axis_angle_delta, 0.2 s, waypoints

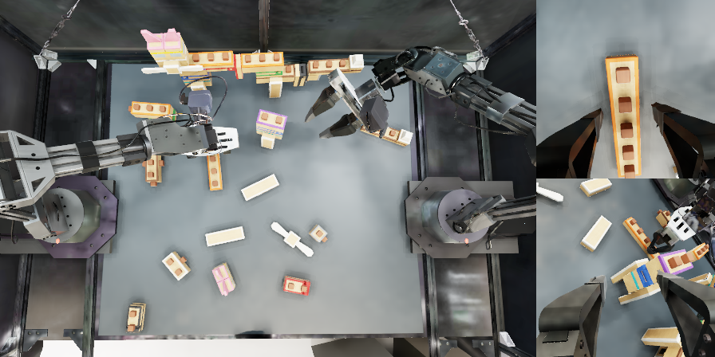R 193 -117 166, -45 75 -49, 52 67 54, 48. L 171 130 33, 17 2 -99, 11 -99 0, 49. Camera 0 0 850, 11 -2 -99, 0 -100 2

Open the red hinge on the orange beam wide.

right position: 0.0 0.0 0.0; rotation: 0.58 -0.81 -0.10 0.1; gripper: 4.9
left position: 0.3 0.1 -0.9; rotation: 0.23 -0.01 -0.97 0.3; gripper: 5.0
